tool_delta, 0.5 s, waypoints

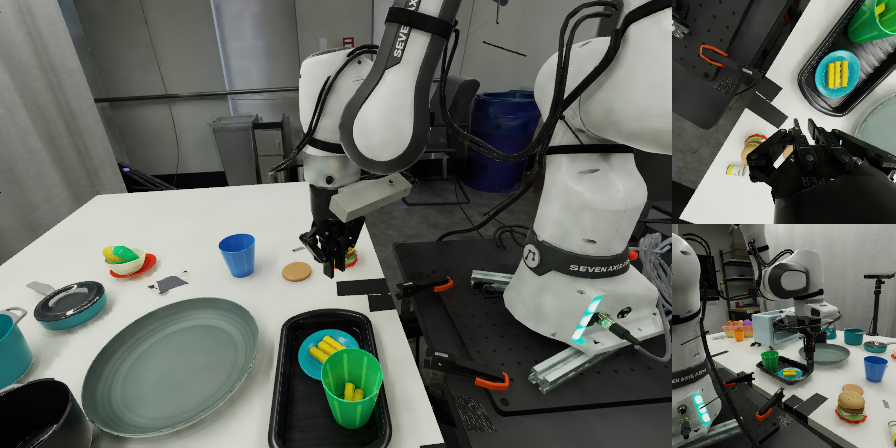R -15 353 486, -2 100 -1, -75 -2 -66, 20. Camera 449, -2 48 88, 100 4 0

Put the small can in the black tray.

R439443499502501503543
